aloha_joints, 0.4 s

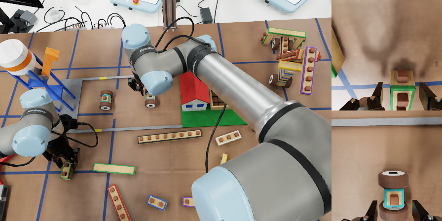R joints 117 -47 70 -114 -90 25, 612 86 75, 0 0 -100, 3 -100 0, 48. L joints -72 -101 -127 -66 100 20, 333 393 25, -45 3 -89, -8 -100 0, 51. Camera 192 -19 828, 41 5 -91, 0 -100 -5
[-1.255, -1.771, -2.214, -1.158, 1.752, 0.358, 0.59, 2.042, -0.826, 1.217, -1.989, -1.569, 0.441, 0.55]

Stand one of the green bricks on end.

[-1.253, -1.776, -2.227, -1.141, 1.753, 0.360, 0.59, 2.042, -0.826, 1.217, -1.989, -1.569, 0.441, 0.55]
